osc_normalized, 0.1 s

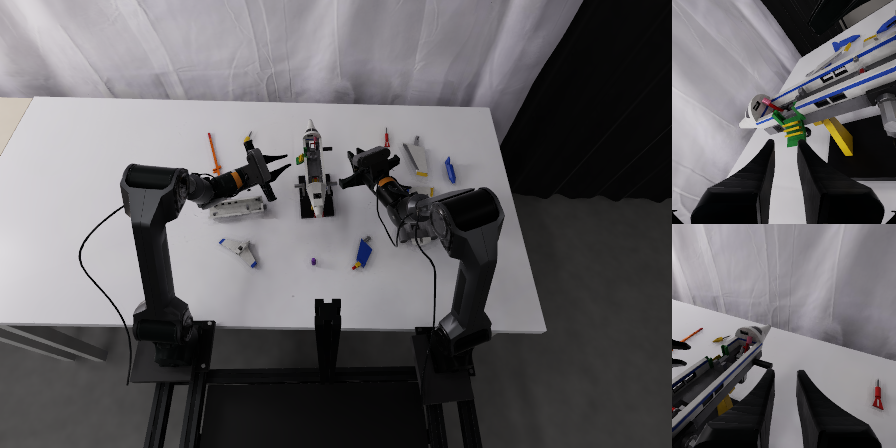R 448 -85 155, 86 48 -18, 49 -87 1, 18. L 452 103 112, 59 -79 -15, -67 -38 -63, 19. Camera -191 -29 918, 49 -1 -87, 2 -100 2

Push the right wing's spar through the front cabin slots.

[-0.005, -0.075, -0.050, 0.001, 0.037, -0.094, 0.56, 0.000, 0.000, 0.000, 0.000, 0.000, 0.000, 0.61]
